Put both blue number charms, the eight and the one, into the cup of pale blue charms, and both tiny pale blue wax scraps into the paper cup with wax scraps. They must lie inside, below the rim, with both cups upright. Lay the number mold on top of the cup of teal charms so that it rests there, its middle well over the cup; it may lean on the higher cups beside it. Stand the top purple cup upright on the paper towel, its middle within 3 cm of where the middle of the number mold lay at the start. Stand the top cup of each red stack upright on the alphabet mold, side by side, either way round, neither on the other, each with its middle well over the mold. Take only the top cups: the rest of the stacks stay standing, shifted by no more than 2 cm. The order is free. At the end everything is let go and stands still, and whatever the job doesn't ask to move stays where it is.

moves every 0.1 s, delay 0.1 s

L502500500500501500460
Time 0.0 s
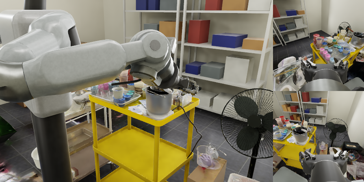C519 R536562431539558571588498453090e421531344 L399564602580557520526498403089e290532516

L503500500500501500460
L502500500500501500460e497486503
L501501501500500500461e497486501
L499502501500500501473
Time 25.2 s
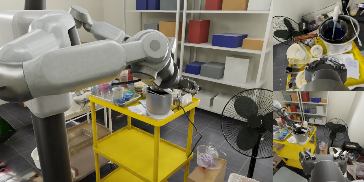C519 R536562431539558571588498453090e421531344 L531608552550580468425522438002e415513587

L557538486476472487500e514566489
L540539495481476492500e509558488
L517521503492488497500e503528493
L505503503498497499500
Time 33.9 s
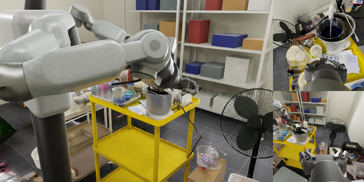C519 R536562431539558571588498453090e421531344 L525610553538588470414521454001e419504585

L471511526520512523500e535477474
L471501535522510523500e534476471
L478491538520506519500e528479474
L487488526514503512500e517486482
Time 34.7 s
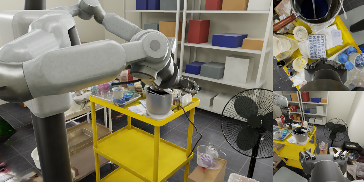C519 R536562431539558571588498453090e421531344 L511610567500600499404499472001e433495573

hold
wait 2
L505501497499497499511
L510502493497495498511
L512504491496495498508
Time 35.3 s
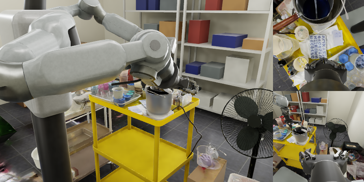C519 R536562431539558571588498453090e421531344 L513610566501600497405500469010e433496573

L511504491496495498500
L511505492496495498500e499518505
L511507492496495498500e499520505
L510508491495494498500
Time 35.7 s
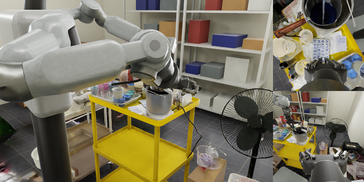C519 R536562431539558571588498453090e421531344 L517612563505600491407501462012e434501573

L510507491495494498500
L510507492496494498500
L506505495498497499500
L506506495498498499500
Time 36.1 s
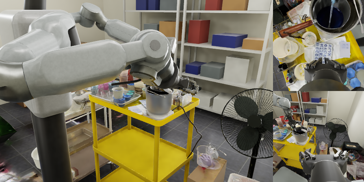C519 R536562431539558571588498453090e421531344 L521615560508599486410501456012e434506574

L507508494497497499500
L507510493497496499500e501517501
L507509494497496499500e500516501
L506508494497497499500
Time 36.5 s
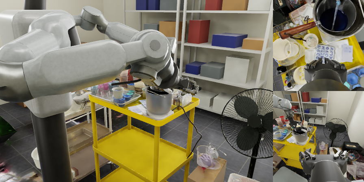C519 R536562431539558571588498453090e421531344 L524618558510598483412501452012e435510573

L505507496498497499500
L505506495498497499500
L504505496498498499500
L502503497
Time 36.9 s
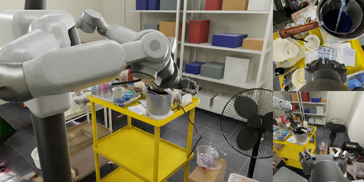C519 R536562431539558571588498453090e421531344 L526620557513597481414501449012e435513573

L502504497499499500500
L503505497499498500500
L503505497
L502504497499499500500
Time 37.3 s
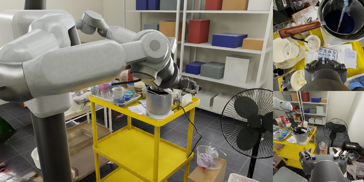C519 R536562431539558571588498453090e421531344 L527622556513597480415501447012e436515573

L502504497498499500500
L503504497498498499500
L503504497
L501504497
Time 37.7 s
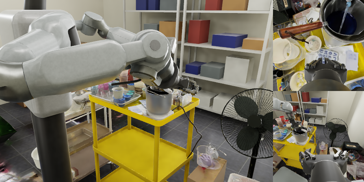C519 R536562431539558571588498453090e421531344 L528623555514597478416500446012e436516572

L501504497499499500500
L502504497
L503504497499498500500
L503504497
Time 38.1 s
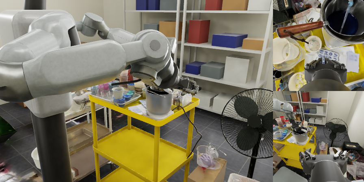C519 R536562431539558571588498453090e421531344 L528624554515596477417500445012e436518572

L502504497499499500500
L501503498
L501502498
L501501498
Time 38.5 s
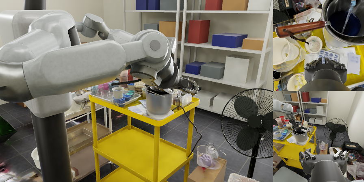C519 R536562431539558571588498453090e421531344 L529625554515596477417500444012e437519571

hold
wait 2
L500502499503500502500
L499503499506500504500
L499504499507500505500
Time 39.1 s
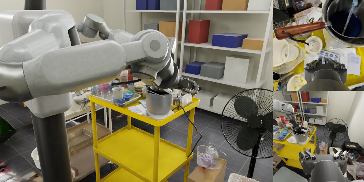C519 R536562431539558571588498453090e421531344 L529626553513597480417499444012e439519570

L500502502507500504500
L500502503504500502500
L500502503
L500503504
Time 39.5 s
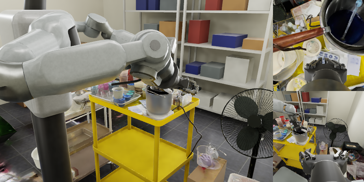C519 R536562431539558571588498453090e421531344 L529627553509599486417500444012e442518566

L499504502
L499504500
L499504501
L499505501
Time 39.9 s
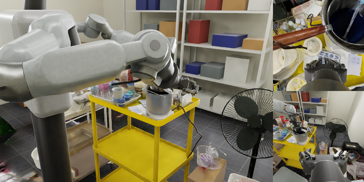C519 R536562431539558571588498453090e421531344 L529628553509599486418500443012e442519566

L500500500
hold
L499500500
hold
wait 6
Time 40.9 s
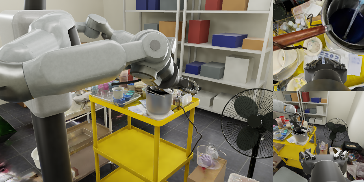C519 R536562431539558571588498453090e421531344 L529628553509599486417500444012e442519566

L500501501500500500493
L500502501499500500493
L500502501
hold
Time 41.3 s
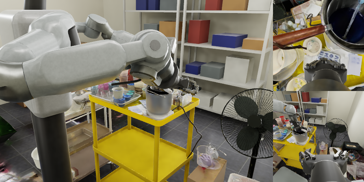C519 R536562431539558571588498453090e421531344 L529628553509598485417499444002e441519567

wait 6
L500500500498499497500e494500506
L502497498493497491500e480499522
L504488495487494484500e463497536
L504474491482491479500e450495543
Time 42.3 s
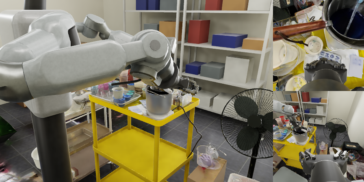C519 R536562431539558571588498453090e421531344 L530627553523594476421504439002e433519574

L504459491481489478500e444494542
L503455493484489481500e449495532
L502466493490492487500e466496519
L500484494496497495500e486497507
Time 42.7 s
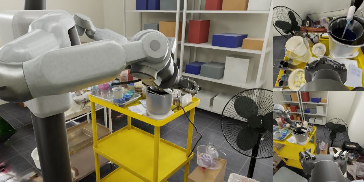C519 R536562431539558571588498453090e421531344 L532612552552577463434508425002e416518587

L500494494
L501496497
L501496498
L501497499
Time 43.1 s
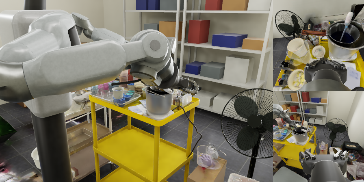C519 R536562431539558571588498453090e421531344 L532612551552577463434508425002e413517588

L501497499
L501497499
L501497499
L501497499
L501497499
L501498499
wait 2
L511505497499498497500e504507498
L533517492496492490500e511525492
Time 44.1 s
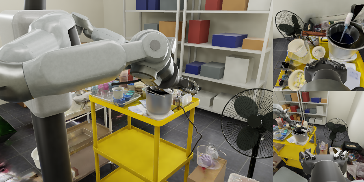C519 R536562431539558571588498453090e421531344 L534611551554576463435509424002e415520587

L545529490494486487500e515539487
L532529494494487491500e511535488
L513514499497494496500e504517494
L503503503
